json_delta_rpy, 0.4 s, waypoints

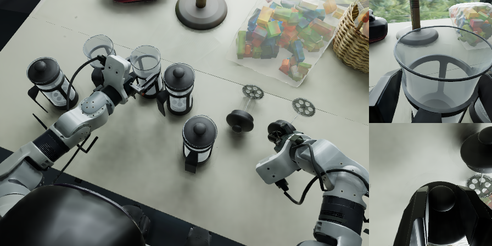R 361 -191 71, 40 32 -86, 39 79 47, 26. L 421 159 113, 95 -27 -15, -27 -96 1, 68. Camera 83 -70 686, 37 14 -92, 35 -94 0

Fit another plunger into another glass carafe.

{"right": {"position": {"x": -5.3, "y": 70.9, "z": 84.2}, "rotation": {"roll": 25.1, "pitch": 0.8, "yaw": 2.7}, "grip": 0.00}, "left": {"position": {"x": -31.3, "y": -0.3, "z": 11.5}, "rotation": {"roll": -0.1, "pitch": -0.1, "yaw": -0.1}, "grip": 0.64}}
